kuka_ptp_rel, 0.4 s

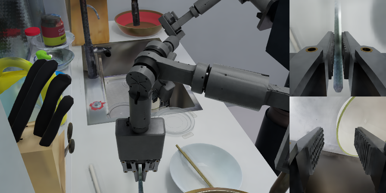R joints -36 88 50 -74 33 119 27, 433 -233 -102, 0 -41 -91, 46 -81 36, 36. L joints -9 58 -5 -49 -115 88 65, 611 309 112, -2 -18 -98, -99 15 -1, 8. Camera 684 747 676, -15 -79 -59, -98 19 0

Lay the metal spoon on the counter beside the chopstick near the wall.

R: GRIP(37.9)
L: PTP_REL {A1 5.37, A2 2.66, A3 0.42, A4 7.52, A5 -1.38, A6 -8.84, A7 -9.60}
L: GRIP(0.0)
